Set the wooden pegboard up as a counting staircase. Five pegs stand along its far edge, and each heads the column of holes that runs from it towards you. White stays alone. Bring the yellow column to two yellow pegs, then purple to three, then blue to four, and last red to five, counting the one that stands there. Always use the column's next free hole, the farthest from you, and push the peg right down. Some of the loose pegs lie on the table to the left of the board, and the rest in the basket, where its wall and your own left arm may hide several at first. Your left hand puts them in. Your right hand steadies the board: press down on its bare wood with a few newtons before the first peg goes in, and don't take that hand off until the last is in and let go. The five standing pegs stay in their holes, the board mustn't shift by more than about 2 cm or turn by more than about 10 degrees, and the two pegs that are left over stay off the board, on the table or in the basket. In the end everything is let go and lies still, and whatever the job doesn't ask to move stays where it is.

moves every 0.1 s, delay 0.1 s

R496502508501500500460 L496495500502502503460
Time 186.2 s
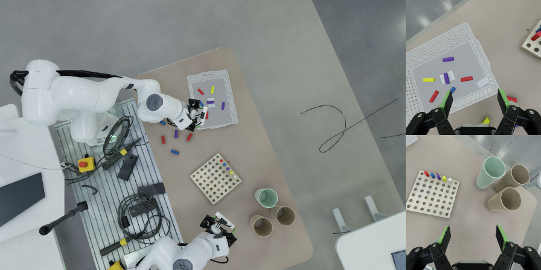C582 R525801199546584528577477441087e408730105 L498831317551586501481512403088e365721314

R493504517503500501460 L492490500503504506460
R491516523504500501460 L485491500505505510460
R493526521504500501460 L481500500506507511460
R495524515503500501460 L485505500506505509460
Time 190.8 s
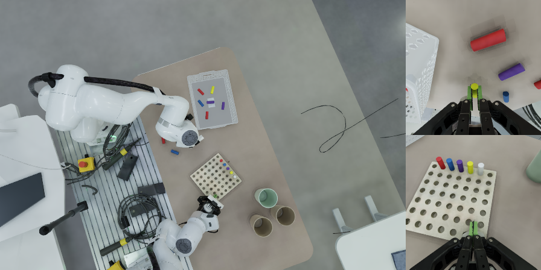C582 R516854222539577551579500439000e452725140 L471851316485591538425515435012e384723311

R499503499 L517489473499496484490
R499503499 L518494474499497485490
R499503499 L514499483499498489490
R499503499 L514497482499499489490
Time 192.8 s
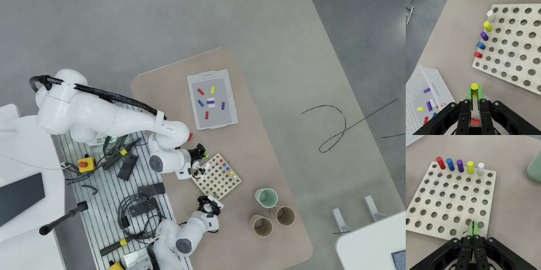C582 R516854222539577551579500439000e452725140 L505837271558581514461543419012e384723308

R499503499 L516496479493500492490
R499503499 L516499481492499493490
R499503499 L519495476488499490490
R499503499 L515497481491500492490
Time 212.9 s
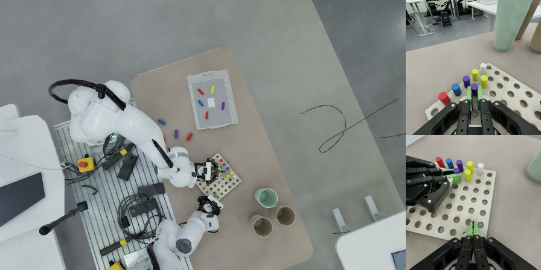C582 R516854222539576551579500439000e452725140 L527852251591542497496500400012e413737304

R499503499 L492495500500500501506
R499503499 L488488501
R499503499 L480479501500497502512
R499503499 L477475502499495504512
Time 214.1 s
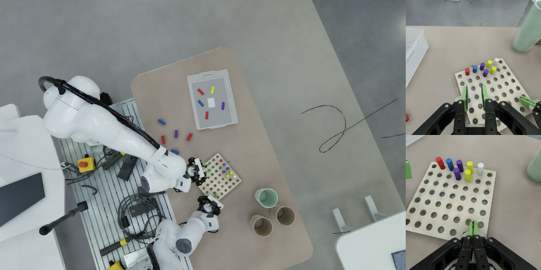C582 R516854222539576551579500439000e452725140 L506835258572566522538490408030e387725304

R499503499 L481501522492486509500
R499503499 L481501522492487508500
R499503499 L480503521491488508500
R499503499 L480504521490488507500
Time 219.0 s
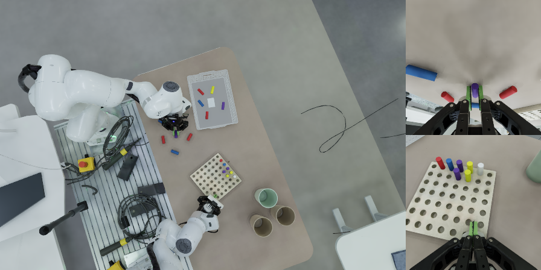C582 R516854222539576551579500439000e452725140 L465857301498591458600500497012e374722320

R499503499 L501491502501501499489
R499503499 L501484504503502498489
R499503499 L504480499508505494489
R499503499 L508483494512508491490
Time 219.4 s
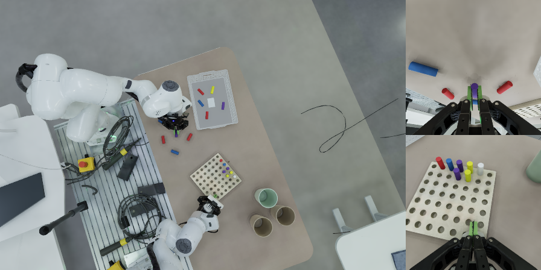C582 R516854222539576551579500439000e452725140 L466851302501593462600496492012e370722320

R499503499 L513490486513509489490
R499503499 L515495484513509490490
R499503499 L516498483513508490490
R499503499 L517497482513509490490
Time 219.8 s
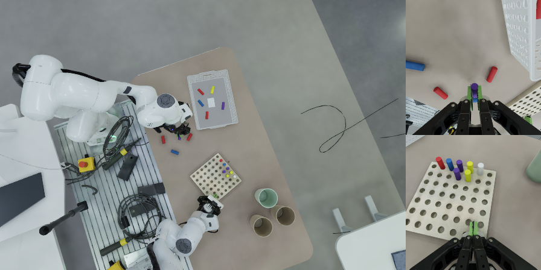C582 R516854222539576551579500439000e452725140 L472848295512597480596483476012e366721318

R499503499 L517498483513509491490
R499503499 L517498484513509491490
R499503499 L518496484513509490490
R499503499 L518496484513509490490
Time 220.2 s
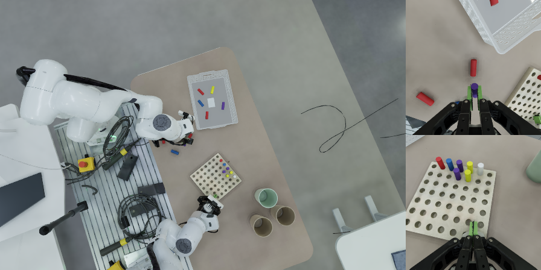C582 R516854222539576551579500439000e452725140 L479846289522597493589477461012e368721314

R499503499 L518496484513510491490
R499503499 L519496483513510491490
R499503499 L519496483512510491490
R499503499 L518496482512511491490
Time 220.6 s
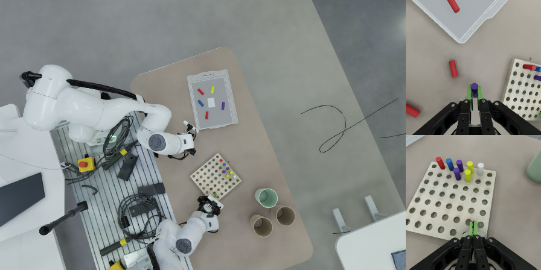C582 R516854222539576551579500439000e452725140 L487844280537593508576475440012e372722310

R499503499 L519496483511511491490
R499503499 L520495482511511491490
R499503499 L519496482511512491490
R499503499 L518496482511512491490
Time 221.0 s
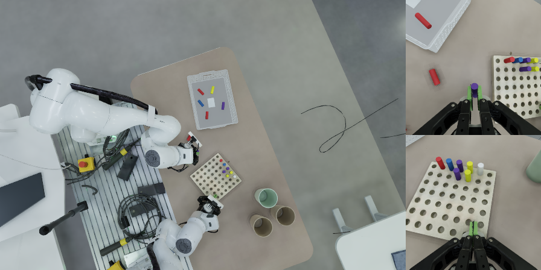C582 R516854222539576551579500439000e452725140 L494842273550585515560478423012e378722308

R499503499 L519496482510513491490
R499503499 L519496481509513491490
R499503499 L519496481508513491490
R499503499 L518496481508514491490
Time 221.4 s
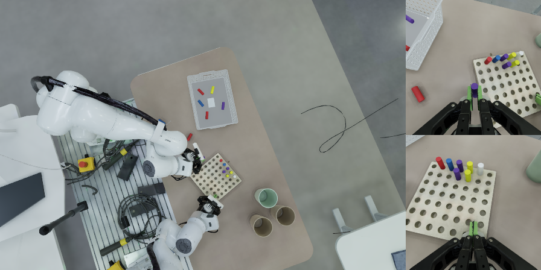C582 R516854222539576551579500439000e452725140 L501840265564576515541484410012e385724307

R499503499 L519497481508514491490
R499503499 L519498480507514491490
R499503499 L519499479506515491490
R499503499 L518498479505515491490
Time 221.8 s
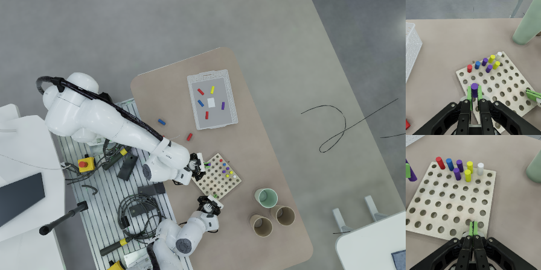C582 R516854222539576551579500439000e452725140 L508839258574567509521490403012e391725306

R499503499 L518500480503515491490
R499503499 L518501480503515491490
R499503499 L511502488501509494490
R499503499 L510505492500508494490
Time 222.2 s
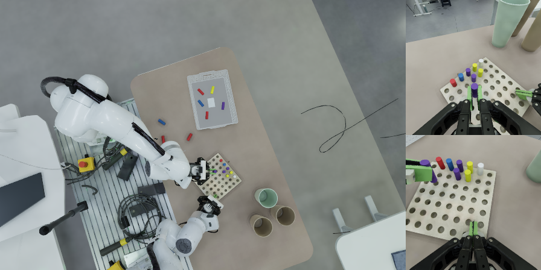C582 R516854222539576551579500439000e452725140 L516839250582556496499494400012e398728306

R499503499 L509505492502511492490
R499503499 L509508492501510493490
R499503499 L508508495500508495490
R499503499 L506504496500507495490
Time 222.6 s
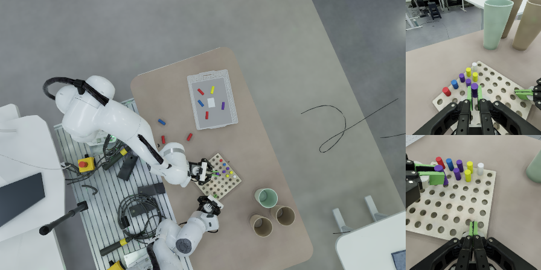C582 R516854222539576551579500439000e452725140 L519842248586549486485498401012e403730306

R499503499 L505506497500507495490
R499503499 L504506497500506495490
R499503499 L504506498500504497490e511505510
R499503499 L503506499e511505511
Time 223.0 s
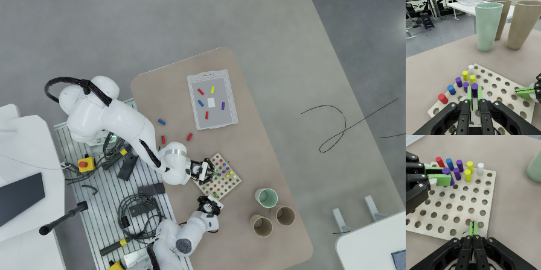C582 R516854222539576551579500439000e452725140 L521844247588543479477500403012e406732307

R499503499 L504505499
R499503499 L502502497
R499503499 L500499496
R499503499
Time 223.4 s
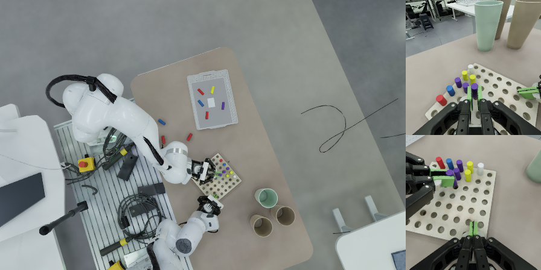C582 R516854222539576551579500439000e452725140 L522846247588543479476500403012e409733309

R499503499
R499503499
R499503499
R499503499
R499503499
R499503499 L499502501
R499503499 L499504501
R499503499 L500506501
R499503499 L501507500
R499503499 L501508499e510506510
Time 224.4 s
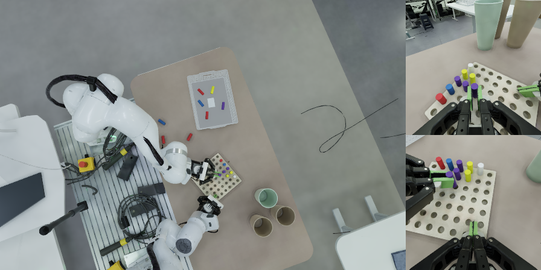C582 R516854222539576551579500439000e452725140 L521847247588543479477500403012e410734310

R499503499 L501508499e511506512
R499503499 L501508501
R499503499 L500500500
R499503499 L500500500
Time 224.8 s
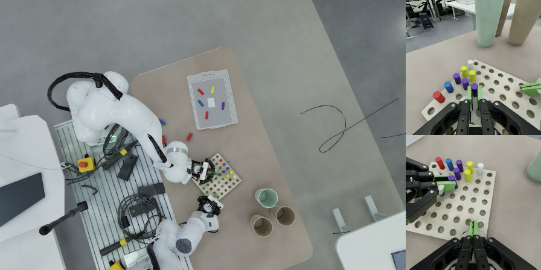C582 R516854222539576551579500439000e452725140 L522850247588543479477500403012e412735312

R499503499
R499503499 L500504501
R499503499
R499503499
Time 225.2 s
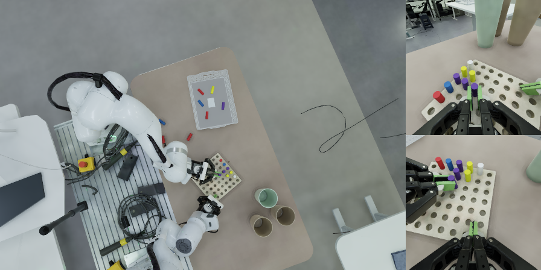C582 R516854222539576551579500439000e452725140 L521849247588543479477500403012e412735312

R499503499
R499503499 L501503499
R499503499 L501505498
R499503499 L501506499
R499503499 L501505499
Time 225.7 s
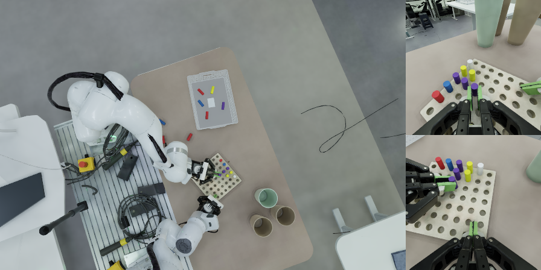C582 R516854222539576551579500439000e452725140 L522851247588543479476500403012e413736313

R499503499 L500504499e507505509
R499503499 L499505499e508506511
R499503499 L499505501
R499503499 L499505501
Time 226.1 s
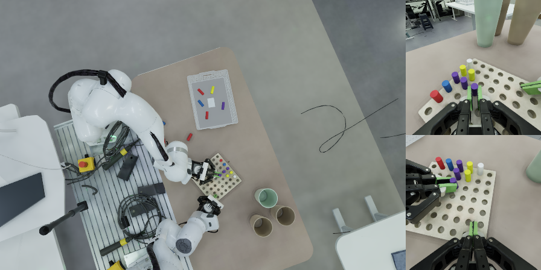C582 R516854222539576551579500439000e452725140 L522851247588543479476500403012e415737315

R499503499 L499505501
R499503499 L499505501
R499503499 L499505501
R499503499 L499505501
R499503499 L499505501
R499503499 L499505501
R499503499 L498504501500500500514
R499503499 L498503501500500500506
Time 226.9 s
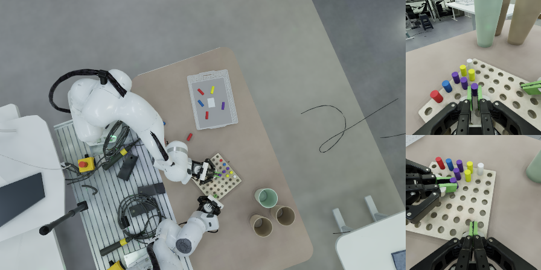C582 R516854222539576551579500439000e452725140 L522851247588542478476500403012e414736315

R499503499 L492497502502500502506
R499503499 L489487503503500503500
R499503499 L479481509508501507512e469481496
R499503499 L473482515512501510512e463479493
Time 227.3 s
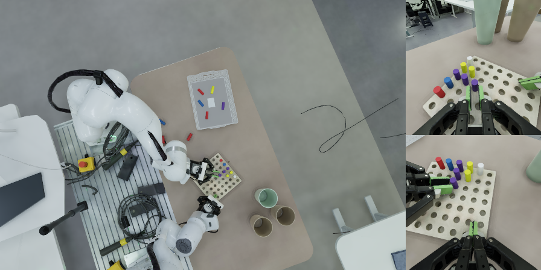C582 R516854222539576551579500439000e452725140 L517848248585548480475505403020e409734314

R499503499 L483489513508500507509
R499503499 L485495514508500506500
R499503499 L478504520511501509500
R499503499 L481500519509500508500
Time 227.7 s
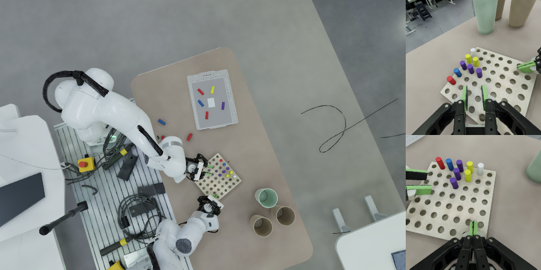C582 R516854222539576551579500439000e452725140 L508848256578562488473516405030e399728312

R499503499 L483494517508500507500
R499503499 L477502521510500509500
R499503499 L482501520508499508500
R499503499 L483498518508499508500
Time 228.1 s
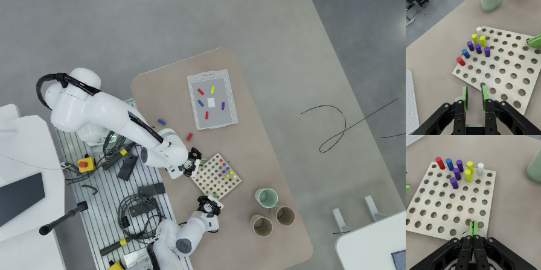C582 R516854222539576551579500439000e452725140 L500847264570571496471523407030e390725309

R499503499 L477502520510499510500
R499503499 L481500520508499509500
R499503499 L483497517507499508500
R499503499 L489500509505500505500
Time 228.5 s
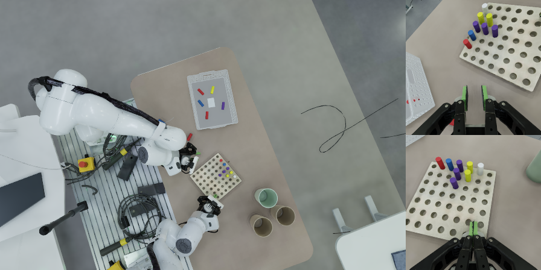C582 R516854222539576551579500439000e452725140 L493847271561579505468530410030e381723307

R499503499 L483501516507499508500
R499503499 L489499510504499505500
R499503499 L490499509503499505500
R499503499 L485499513505499507500
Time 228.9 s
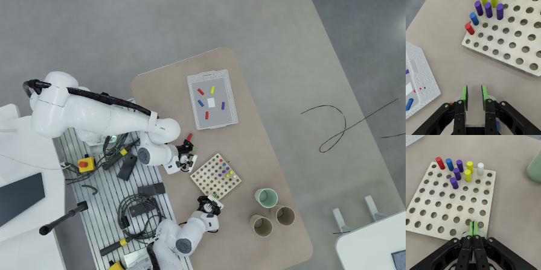C582 R516854222539576551579500439000e452725140 L488848276554583511467533412030e374722305

R499503499 L477501523508498512500
R499503499 L480498518506499509500
R499503499 L482498516505499509500
R499503499 L479502521507498512500
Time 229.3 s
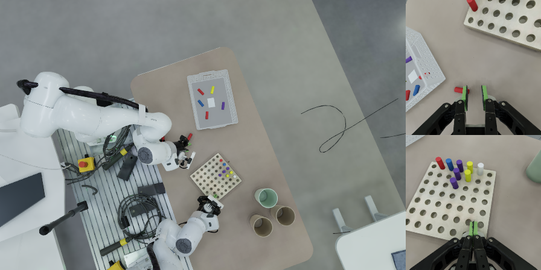C582 R516854222539576551579500439000e452725140 L480849284542589520463537415030e368722305

R499503499 L482500517505498511500
R499503499 L482496515504499510500
R499503499 L477500521504499513500
R499503499 L483499517503498510500
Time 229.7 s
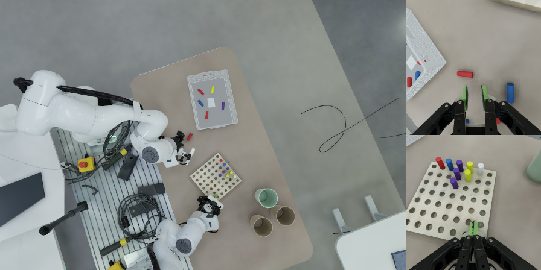C582 R516854222539576551579500439000e452725140 L470850293523593529459536416030e365722306

R499503499 L484498515502498510500
R499503499 L478500519503498515500
R499503499 L485499514502499511500
R499503499 L489498511501500510500
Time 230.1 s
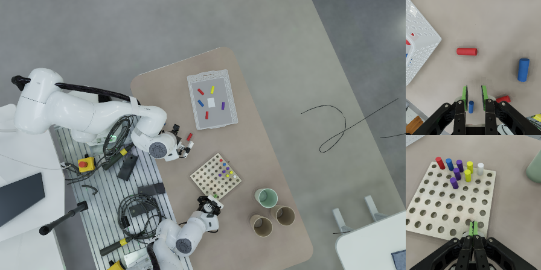C582 R516854222539576551579500439000e452725140 L463849301507594532455532416030e364722308

R499503499 L481501515501499515500
R499503499 L480500520501498519500
R499503499 L485498516500499517500
R499503499 L491500507500500510500
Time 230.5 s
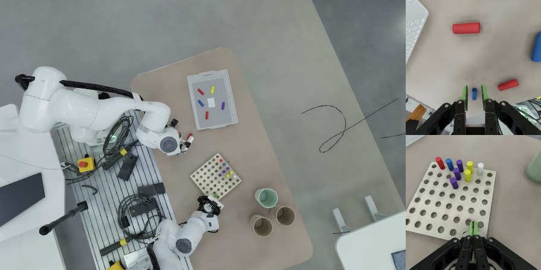C582 R516854222539576551579500439000e452725140 L455850308484593534450522416030e368722309

R499503499 L493499507499500509500
R499503499 L490499508499501512500
R499503499 L491500509499500512500
R499503499 L496501506499500510500
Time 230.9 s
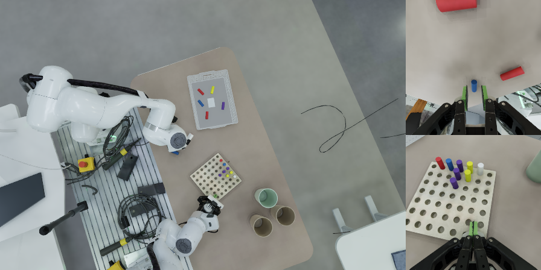C582 R516854222539576551579500439000e452725140 L451851312470589533447513416030e374722310

R499503499 L494500504499501509500
R499503499 L496500504499501509500
R499503499 L497501504499500508500
R499503499 L498503502499500507500
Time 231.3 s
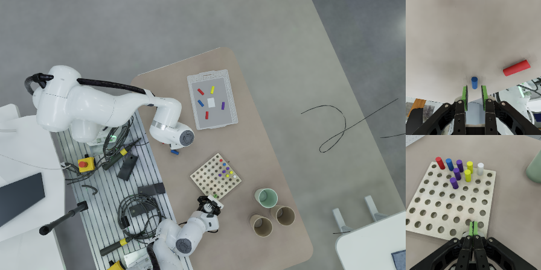C582 R516854222539576551579500439000e452725140 L448851314458585532445505417030e382723310

R499503499 L500504500499501507500
R499503499 L500504499500501506500
R499503499
R499503499
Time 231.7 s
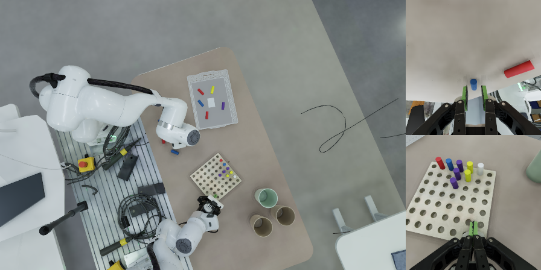C582 R516854222539576551579500439000e452725140 L448854314452581532444499417030e387724311

R499503499 L500497500
R499503499 L500498500
R499503499
R499503499
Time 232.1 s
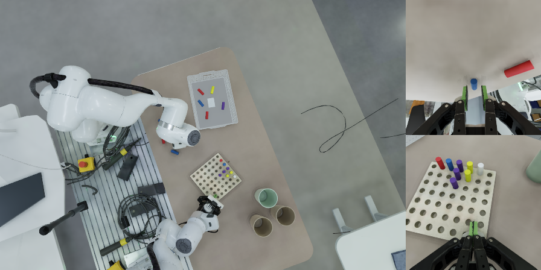C582 R516854222539576551579500439000e452725140 L448853314452582532444500417030e388724311

R499503499
R499503499
R499503499 L498505502
R499503499 L495509504
R499503499 L496511504
R499503499 L499508503
R499503499 L501504501
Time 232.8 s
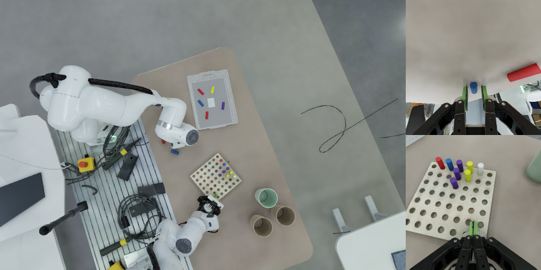C582 R516854222539576551579500439000e452725140 L446856315452582532444500417030e388724311

R499503499 L500502501
R499503499 L500502501499499499471
R499503499 L500502501499499499471
R499503499 L500500500500500500475
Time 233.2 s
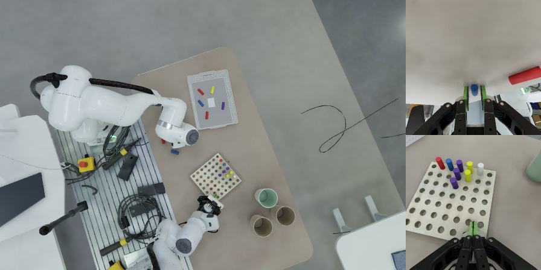C582 R516854222539576551579500439000e452725140 L447857316453582532444500417016e388724311

R499503499 L499499499500500500485
R499503499 L502491498498500499488
R499503499 L505483497496500498488
R499503499 L514478489490500496488
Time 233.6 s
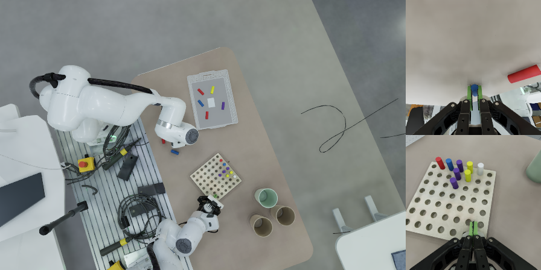C582 R516854222539576551579500439000e452725140 L448854315454584530444499417013e386724311

R499503499 L520481482485499494490
R499503499 L514491489490499496490
R499503499 L514497489492499496490
R499503499 L522499479489499495490
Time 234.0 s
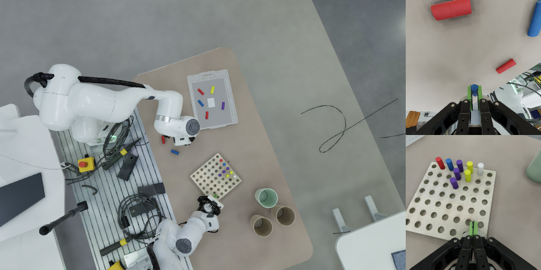C582 R516854222539576551579500439000e452725140 L454849309460590516444490417012e381723311

R499503499 L522496482489499495490
R499503499 L519496485490499496490
R499503499 L524497480488499494490
R499503499 L521497483490499495490
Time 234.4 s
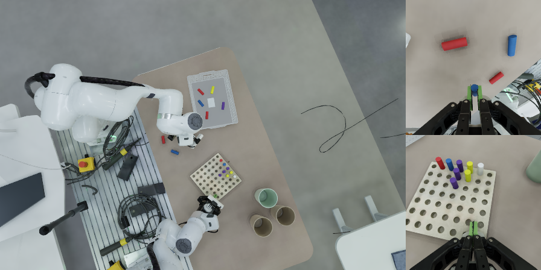C582 R516854222539576551579500439000e452725140 L463847302467594502444482419012e382723312

R499503499 L520497484490498495490
R499503499 L524496480488498494490
R499503499 L521497484490498495490
R499503499 L520497484490498495490
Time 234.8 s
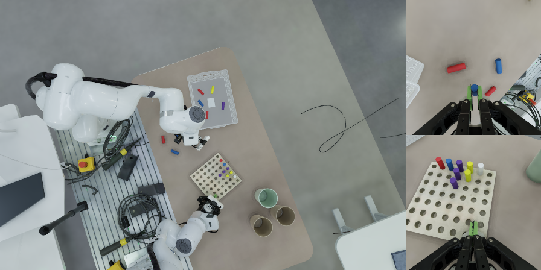C582 R516854222539576551579500439000e452725140 L473845294476596484445473421012e384723312

R499503499 L525496479488497493490
R499503499 L521496483491497494490
R499503499 L520497484491497494490
R499503499 L525495480489497492490
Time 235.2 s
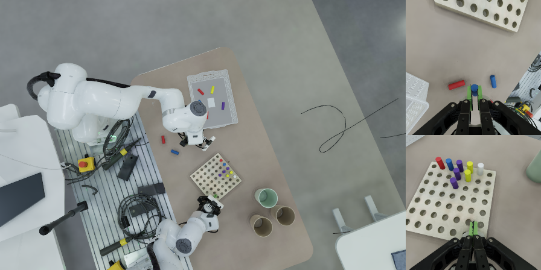C582 R516854222539576551579500439000e452725140 L482843286486594470446467423012e386724313

R499503499 L521496483491497493490
R499503499 L521498483492497493490
R499503499 L525496479491496491490
R499503499 L521497482492496492490
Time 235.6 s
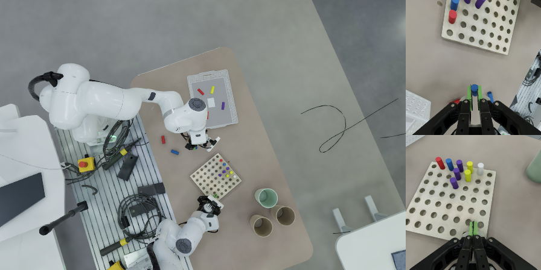C582 R516854222539576551579500439000e452725140 L492841279500590457445464424012e388724312

R499503499 L520498483493496491490
R499503499 L525496480492495489490
R499503499 L518498484495496492490
R499503499 L518500484496496490490
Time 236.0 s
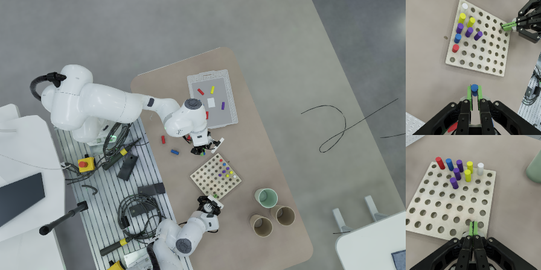C582 R516854222539576551579500439000e452725140 L501840271514585449445464424012e390725311

R499503499 L524496483495495486490
R499503499 L526499478496494483490
R499503499 L525501479498494483490
R499503499 L524501483499495482490
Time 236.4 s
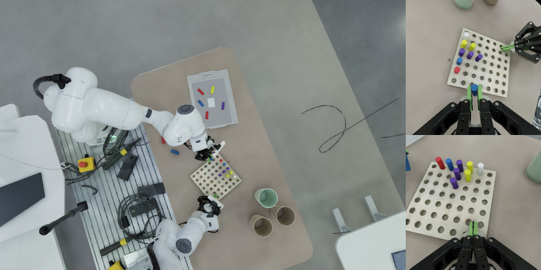C582 R516854222539576551579500439000e452725140 L511839264536577448444473422012e393726309

R499503499 L521502484500496483490
R499503499 L513503491500497490490
R499503499 L511505493501498490490
R499503499 L511505495501499487490
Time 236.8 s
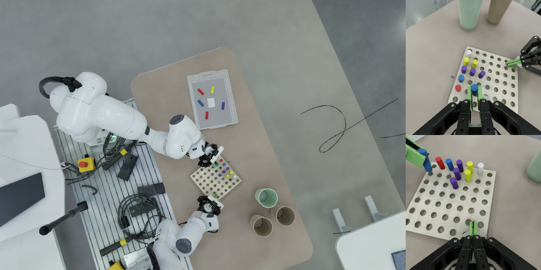C582 R516854222539576551579500439000e452725140 L517840260552569450443484419012e398728307

R499503499 L510508493501498488490
R499503499 L508508494502498490490
R499503499 L507505498502499491490
R499503499 L505506498501499492490
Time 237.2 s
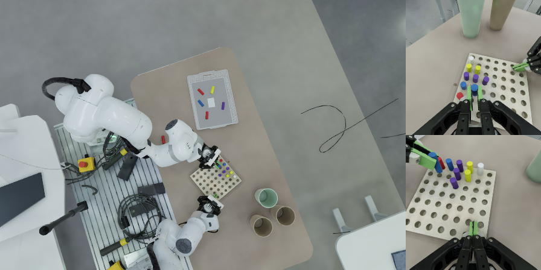C582 R516854222539576551579500439000e452725140 L520843257563561452443495418012e403730306

R499503499 L505506498501500493490
R499503499 L505506498501500495490
R499503499 L504506497
R499503499 L504504498
